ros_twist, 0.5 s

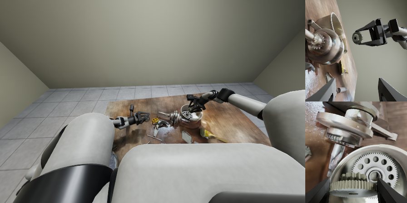R 488 -232 154, 3 44 -90, 100 -8 0, 48. L 430 93 160, 36 -93 -1, -26 -11 96, 44. Base. Camera 62 60 679, 70 0 -72, -1 -100 0

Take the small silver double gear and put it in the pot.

right_twist: {linear: {x: 0.051, y: -0.105, z: -0.018}, angular: {x: -0.36, y: 0.02, z: -0.08}}
right_gripper: {position: 0.035}
left_twist: {linear: {x: 0.018, y: 0.117, z: 0.016}, angular: {x: 0.23, y: -0.08, z: 0.04}}
left_gripper: {position: 0.046}
cmd_vel: {linear: {x: 0.000, y: 0.000}, angular: {z: 0.000}}
